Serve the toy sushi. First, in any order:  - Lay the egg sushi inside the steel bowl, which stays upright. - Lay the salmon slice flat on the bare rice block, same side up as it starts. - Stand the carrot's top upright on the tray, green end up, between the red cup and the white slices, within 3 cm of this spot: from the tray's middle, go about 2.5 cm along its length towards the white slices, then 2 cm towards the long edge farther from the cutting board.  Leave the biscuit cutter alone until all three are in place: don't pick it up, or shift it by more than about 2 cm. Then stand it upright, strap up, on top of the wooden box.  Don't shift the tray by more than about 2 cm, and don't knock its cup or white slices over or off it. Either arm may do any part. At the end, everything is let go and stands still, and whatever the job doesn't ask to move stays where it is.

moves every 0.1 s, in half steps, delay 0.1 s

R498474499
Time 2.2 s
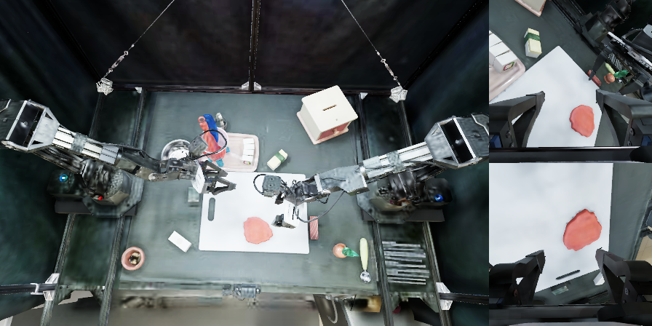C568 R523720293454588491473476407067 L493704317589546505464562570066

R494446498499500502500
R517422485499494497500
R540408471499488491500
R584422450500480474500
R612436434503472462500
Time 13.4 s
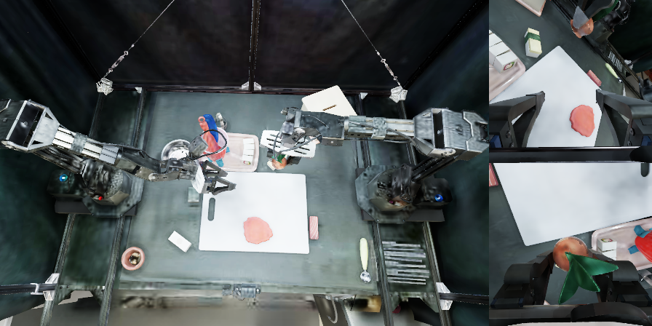C568 R528704331495600500406495533043 L493704317588546505464562570066

R440470555491574516490
R439470559491574516490
R437470558489574515490
R433470563488574514490
R430468564488574514490
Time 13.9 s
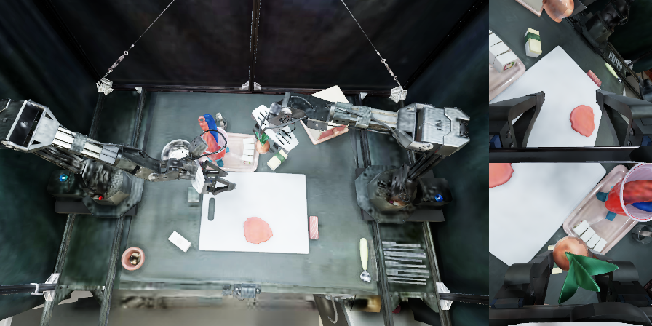C568 R515700342486599498441494581043 L493704317588546505464562570066

R422470574487574516490
R418470578487572516490
R420486577488562514490
R426500573489552511490
R452544547495532507490
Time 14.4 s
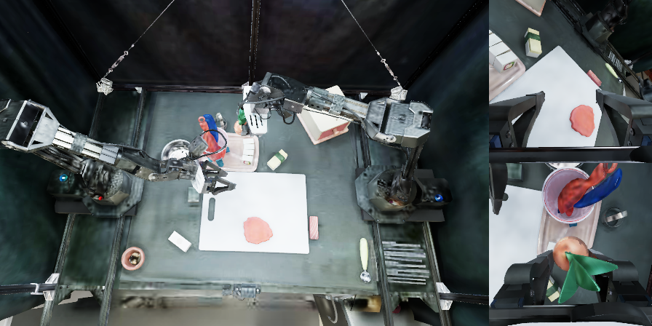C568 R499700357477597497492502600043 L493704317588546505464562570066

R478582526498516504490
R492594510500506504490
R498596504
R500572506
R502556505
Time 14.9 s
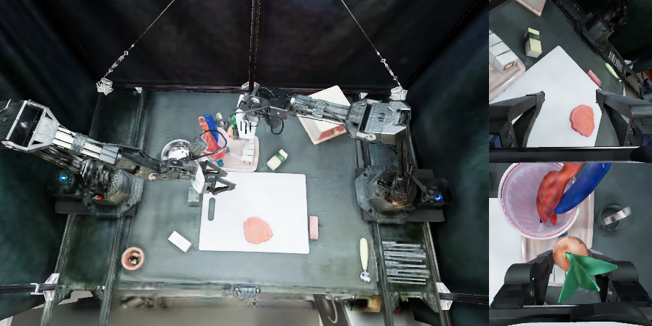C568 R494719361475597497503504600043 L493704317588546505464562570066

R501526507
R500504504
R501490503
R502488505
R501486503
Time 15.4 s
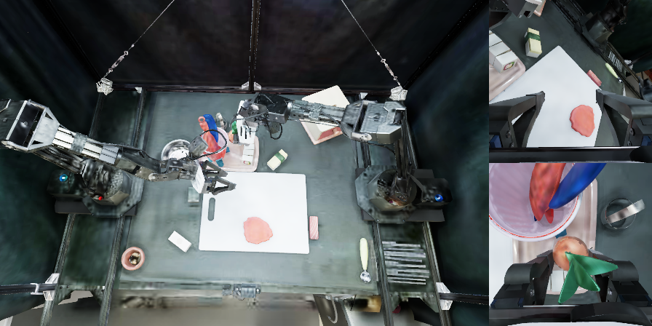C568 R494726362475597497503504600043 L493704317588546505464562570066

R500486504
R498486504
R498484504
R498486504
R498484504
R498484504
R500486504
R498486504
R500484506
R498486504
R498486504
R498486504
R498484506
R498486504
R500486504
R500484506
R498484504
R498484504
R498484504
R498484504
R493506495500500500490
R491532485
R489542480
R486540477
R489530480
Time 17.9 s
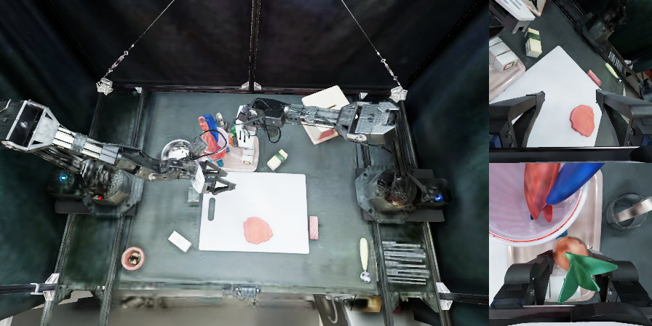C568 R494733360477597497504504600043 L493704317588546505464562570066

R492522488
R496512494
R496508494
R499506493
R500506494500500500490
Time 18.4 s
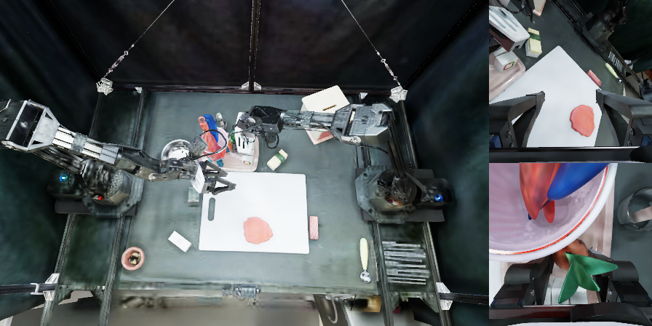C568 R493740359477597497504504600043 L493704317588546505464562570066

R501506492
R503512493499498497490
R503512493
R503510493
R503512493
R503512493
R506512492
R505510493
R505512493
R504512491
R503512493
R500502496499500497515
R497494497500500500515
